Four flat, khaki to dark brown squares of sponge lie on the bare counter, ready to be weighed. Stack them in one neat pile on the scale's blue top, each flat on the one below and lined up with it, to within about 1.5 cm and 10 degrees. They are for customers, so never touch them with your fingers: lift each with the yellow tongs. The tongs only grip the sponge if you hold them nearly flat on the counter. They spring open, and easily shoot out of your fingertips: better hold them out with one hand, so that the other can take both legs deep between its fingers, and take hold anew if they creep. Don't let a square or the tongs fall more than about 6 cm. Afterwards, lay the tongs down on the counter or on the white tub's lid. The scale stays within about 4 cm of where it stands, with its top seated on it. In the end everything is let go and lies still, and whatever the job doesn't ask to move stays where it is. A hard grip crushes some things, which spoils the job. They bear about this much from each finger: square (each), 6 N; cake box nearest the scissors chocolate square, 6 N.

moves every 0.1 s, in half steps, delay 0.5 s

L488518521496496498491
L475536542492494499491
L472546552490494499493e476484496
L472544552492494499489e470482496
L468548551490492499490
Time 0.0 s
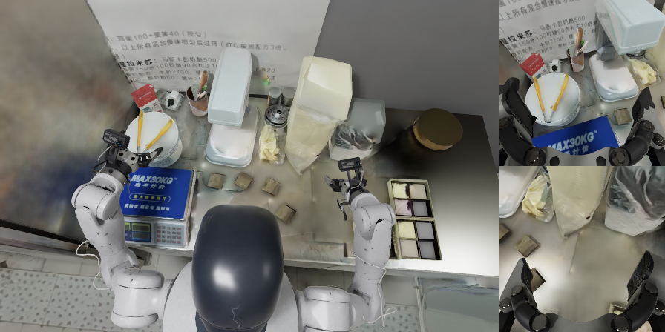C568 R588748348486557581598498519121e598760236 L418710363533526591594504465121e395759262

L470550550490492499493
L470544552492492499489
L472544552490492499490
L470542552490492497493
L470540552492494497489
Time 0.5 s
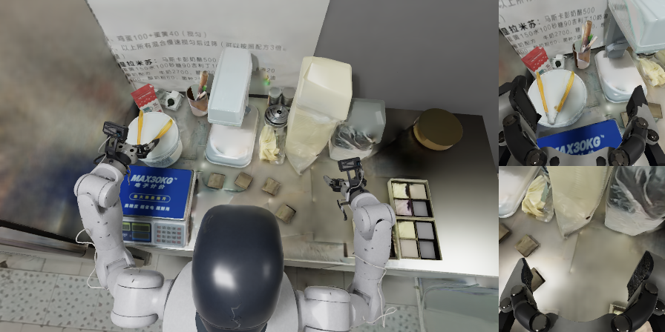C568 R588748348486557581598498519121e598760236 L412718373529531591595500470107e392757262

L470542552492494499490
L470542552492492499493
L470542552492492499489
L470542552490492499490
L472542552490492499493
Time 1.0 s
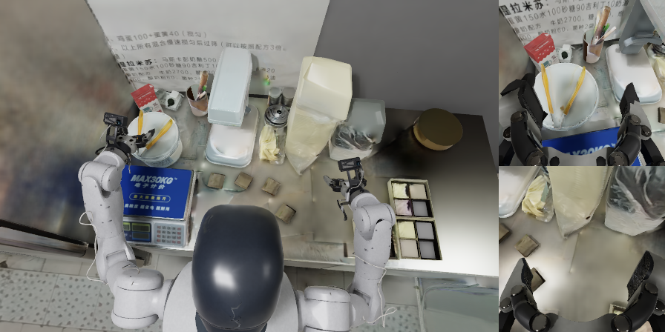C568 R588748348486557581598498519121e598760236 L404730386523538590597496477092e392755267

L472540554492492499489
L470542554492494497490
L472542552492494497493
L472542552492492497489
L474542552492492499490
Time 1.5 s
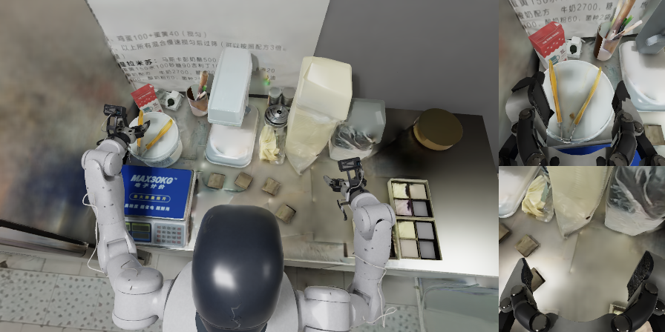C568 R588748348486557581598498519121e598760236 L397741399518544588598493484075e393751275

L476538548492494499493
L486522533494496498500
L488518527496496498489
L488518527496496498490
L488520523496498498494
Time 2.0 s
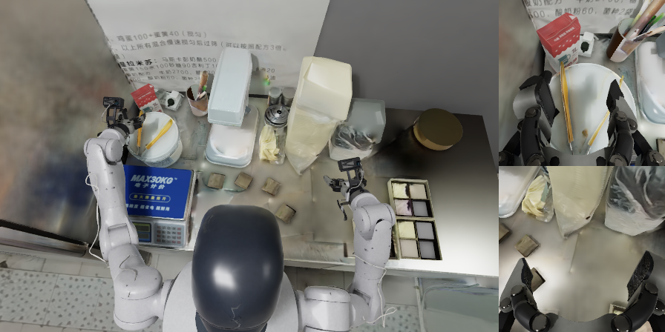C568 R588748348486557581598498519121e598760236 L389752412513550585599490491059e395746285

L494512521498498498500
L493512517
L497510514498498500500
L495508510
L497506510498500500500
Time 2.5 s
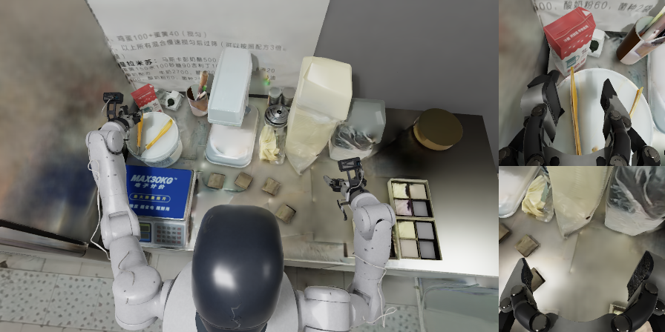C568 R588748348486557581598498519121e598760236 L384759420510554583599488495047e397740292

L497506510
L497506510498498498500
L499506508
L500502506
hold
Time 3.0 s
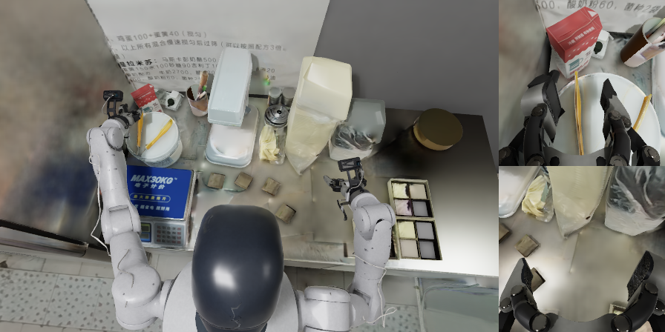C568 R588748348486557581598498519121e598760236 L382762424509556582599488497046e398736296

hold
hold
hold
L502504502
L500510502
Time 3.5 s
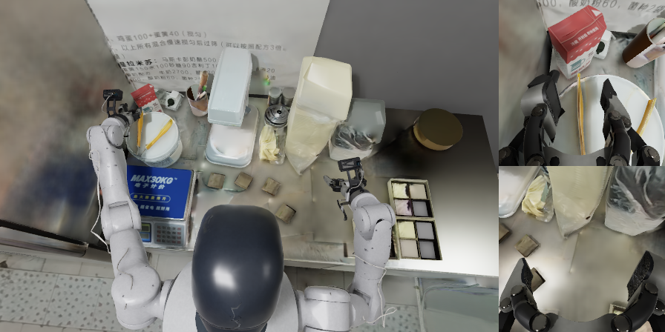C568 R588748348486557581598498519121e598760236 L381763425509557582599487498046e399733298

L500514502
L500514502
L502512502
L502512502
L502512502
L500514502
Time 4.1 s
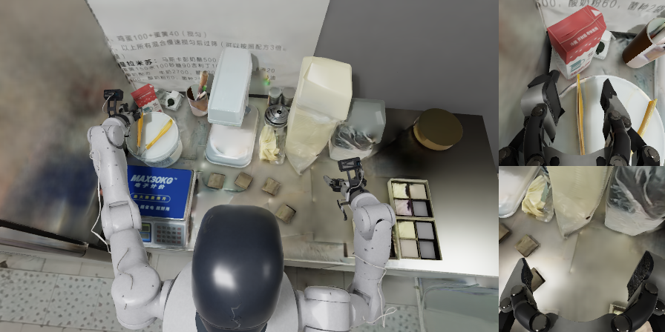C568 R588748348486557581598498519121e598760236 L382764426509557582599487498046e399733299

L500514502
L500512502
L502508502
L500508500
L500510500
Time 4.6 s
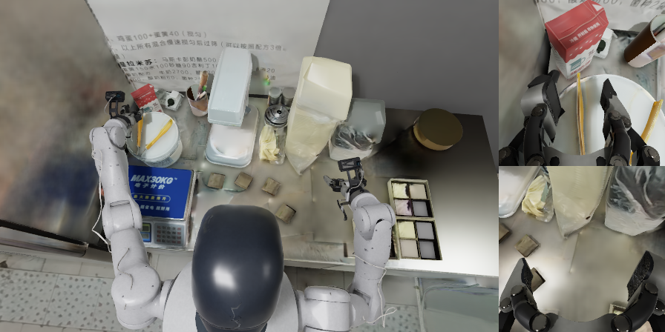C568 R588748348486557581598498519121e598760236 L382767426509557582599487498046e400733299

L500514500
L502514500
L502512500
L500512500
L500514500
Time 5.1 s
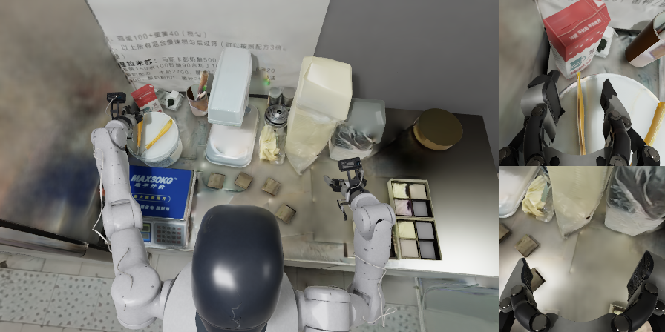C568 R588748348486557581598498519121e598760236 L382770427509557582599487498046e400733299

L500512500
L500510500
L500512500
L500514500
L502510500
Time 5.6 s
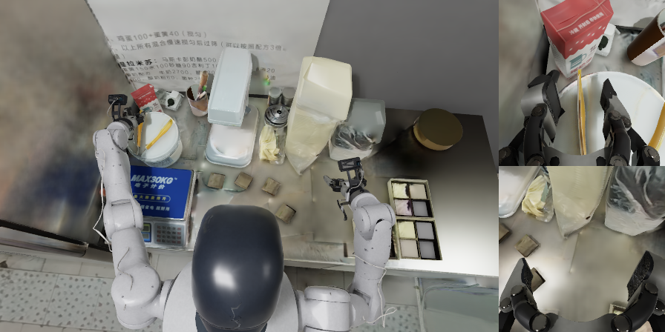C568 R588748348486557581598498519121e598760236 L382773427509557582599487498046e401733300

L500508500
L500510500
L500510500
L502508500
L500508500
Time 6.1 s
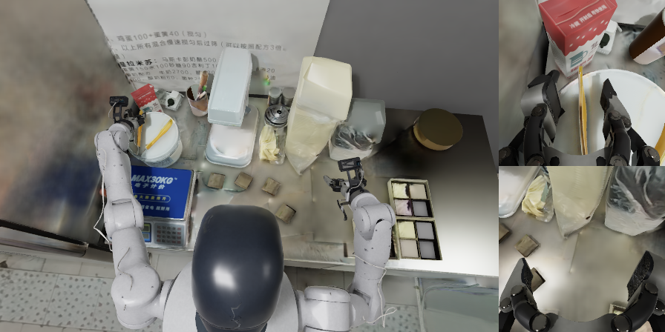C568 R588748348486557581598498519121e598760236 L382776427509557582599487498046e401732300

L500510500
L500512500
L502510500
L500512498
L500514498
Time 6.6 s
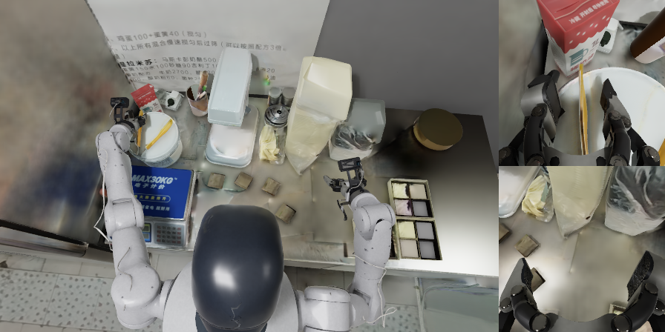C568 R588748348486557581598498519121e598760236 L382778427509557582599487498046e402732301

L500500500500500500500
L500500500
hold
hold
L500500500500500500479
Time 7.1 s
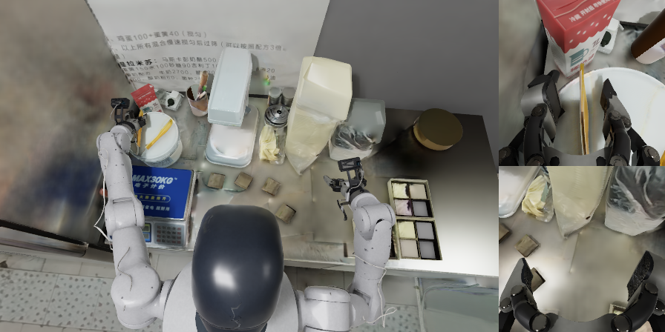C568 R588748348486557581598498519121e598760236 L382779427509556583599487498046e402731301

L500500500500500500479
L500500500500500500462
L500500500500500500472
L500500500500500500486
L500500500500500500492
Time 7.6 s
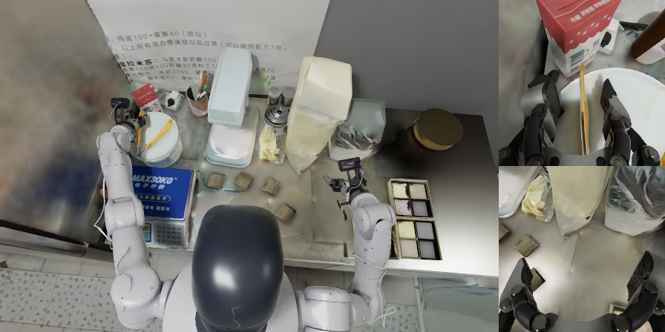C568 R588748348486557581598498519121e598760236 L382779427509556583599487498043e402731301

L500500500500500500492
L500500500500500500492
L500452500
L500404500
L494416504
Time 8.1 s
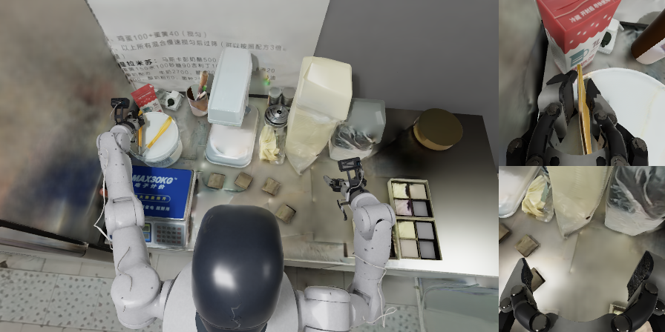C568 R588748348486557581598498519121e598760236 L382779427509556583599487498009e402731301

L492466503
L496502496
hold
hold
hold
hold
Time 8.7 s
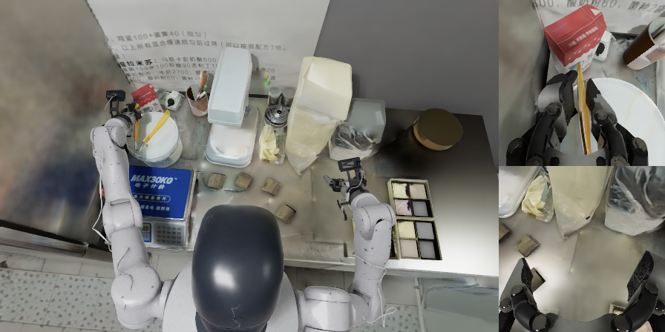C568 R588748348486557581598498519121e598760236 L382767428509556583599487497009e401732300

hold
hold
hold
hold
Le475488492
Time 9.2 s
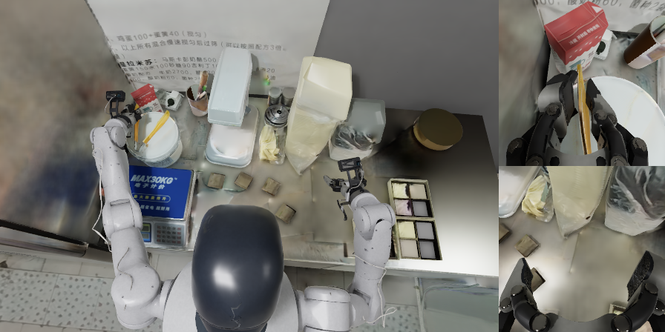C568 R588748348486557581598498519121e598760236 L382767427509556582599487498009e400732299

Le451470486
L494504498498502506492e445454488
L494506496498500506492e451442492
L474504496498494504492
L463506491498494506492
L469506494500494502492e479478494
L472504496500494500492e482478495
L467504494498492504492
L467502494500492502492
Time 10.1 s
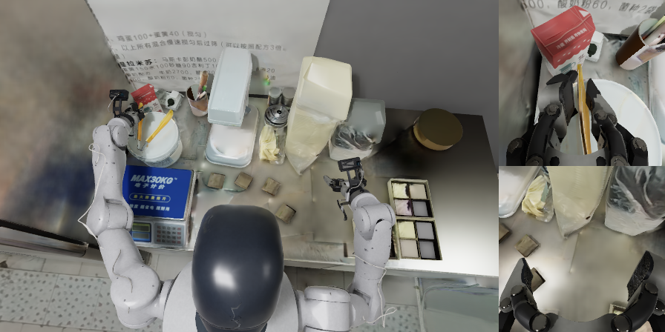C568 R588748348486557581598498519121e598760236 L386766428512555583599486495009e393726298

L471502494500494500492
L477506494
L488502497
L494498500
hold
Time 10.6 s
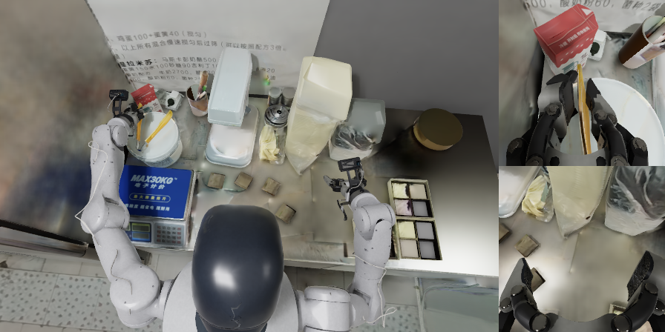C568 R588748348486557581598498519121e598760236 L385767428511555583599487495009e391723298

hold
hold
R470496502497494512500 L517492485505496488492
R438492507496490522500 L538484471510492475492
R444490508498492520500e521482506 L540492469508496479492
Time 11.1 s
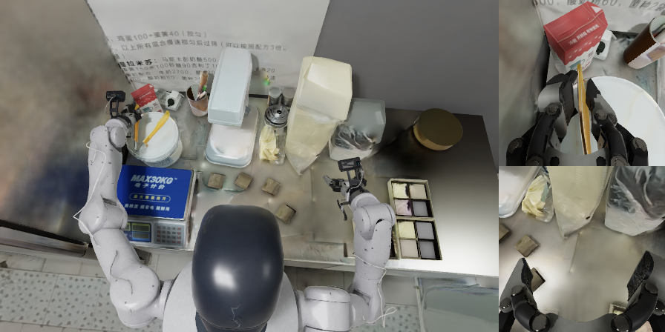C568 R588748348486557581598498519121e598760236 L382767427510556583599487497009e389723297

R442492508498490522500e530474502 L542496469506498479492
R440496506494488523500 L546488467510496473492
R448498506493490519500 L540492471508496479492
R444490508496492520500e511488513 L540494469506496479492
R432490509496490526500e513486513 L546488467510496473492
